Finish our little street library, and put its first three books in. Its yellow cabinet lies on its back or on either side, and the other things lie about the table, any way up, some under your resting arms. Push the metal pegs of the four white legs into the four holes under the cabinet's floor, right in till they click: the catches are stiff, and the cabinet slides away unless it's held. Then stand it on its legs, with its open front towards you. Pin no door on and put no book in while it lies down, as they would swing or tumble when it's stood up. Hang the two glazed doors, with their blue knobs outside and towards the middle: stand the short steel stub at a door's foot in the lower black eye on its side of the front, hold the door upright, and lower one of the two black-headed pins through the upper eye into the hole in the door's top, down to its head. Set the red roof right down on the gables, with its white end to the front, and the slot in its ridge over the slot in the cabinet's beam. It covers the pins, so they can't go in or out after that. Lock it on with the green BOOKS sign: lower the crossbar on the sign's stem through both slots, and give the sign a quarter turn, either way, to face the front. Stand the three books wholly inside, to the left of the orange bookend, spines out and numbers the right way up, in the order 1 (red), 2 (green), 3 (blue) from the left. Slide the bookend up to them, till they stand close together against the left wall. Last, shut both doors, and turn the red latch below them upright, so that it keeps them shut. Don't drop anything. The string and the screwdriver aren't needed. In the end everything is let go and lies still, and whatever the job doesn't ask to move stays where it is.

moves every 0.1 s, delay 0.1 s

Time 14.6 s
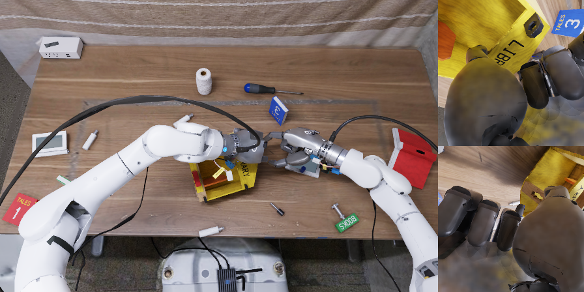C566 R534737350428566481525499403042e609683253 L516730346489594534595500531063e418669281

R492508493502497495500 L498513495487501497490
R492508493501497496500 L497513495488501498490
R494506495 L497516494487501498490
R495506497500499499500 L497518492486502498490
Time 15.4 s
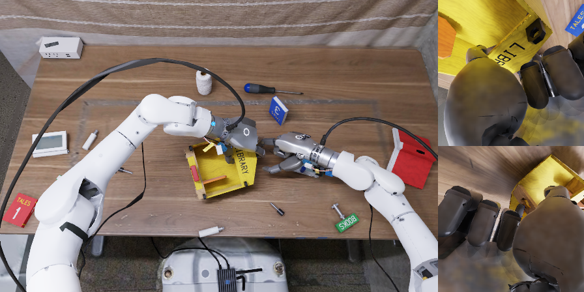C566 R530741347432571479529500404042e609684252 L515732349498599511595498531063e426664287

R500500500 L500500500500500500490
L500500500500500500490
L503503496497501498490
L502501498
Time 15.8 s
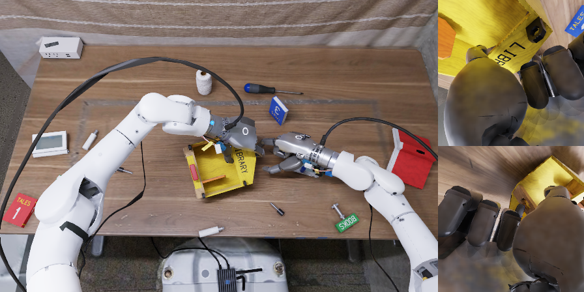C566 R530741347432571479529500404042e609684252 L515733348500600509595498531063e426664288

L502499499
L502499499
R500500503 L501500501
R499500506 L501501502
R499499508 L500501504499500499490
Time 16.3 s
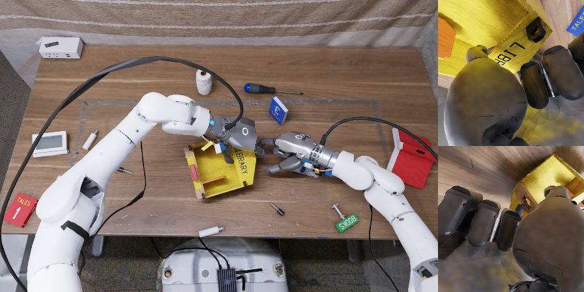C566 R530741348432571479529500404042e608684253 L515733349500600509595498531063e427663288

R498499507 L500501504
R499499505 L500501503
R499499505 L501501502
R499500506 L500501503
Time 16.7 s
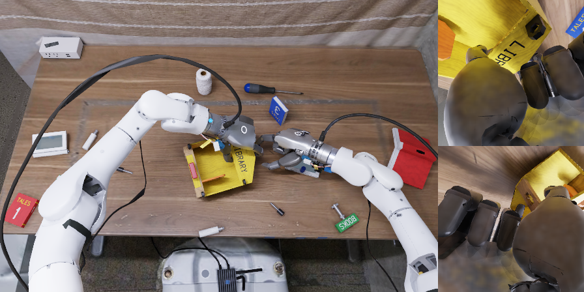C566 R530741351432571479529500404042e607684256 L514734350500600508595497531063e428662289

R499500507 L500502503499500499490
R499500507 L500502504
R499499505 L501501502e504493504
R499499505 L501501502499500500490e504492504
